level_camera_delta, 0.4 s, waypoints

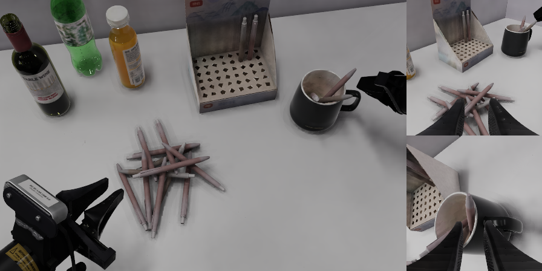R 286 566 423, -50 57 65, 78 63 4, 18. L -132 530 213, 56 31 76, 81 0 -59, 21. Camera 697, 0 87 50, 100 0 0

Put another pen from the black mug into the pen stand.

R473526531502496497499 L500500500500500500499
